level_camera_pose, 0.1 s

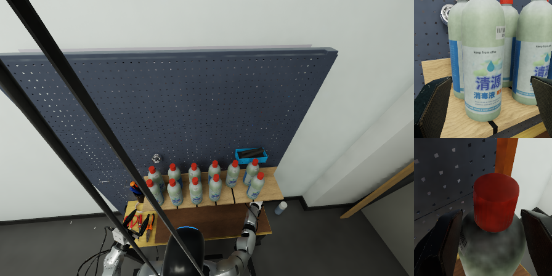R 341 966 447, 51 29 81, 85 -1 -53, 46. L -274 721 243, 38 -18 91, 92 0 -39, 62. Camera 1145, 1 72 70, 100 -1 0
R585741362551529581585499447046 L431680311538482591592500461062

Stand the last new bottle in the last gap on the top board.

R585741362550529581585499448000 L431682303547497588588500453062
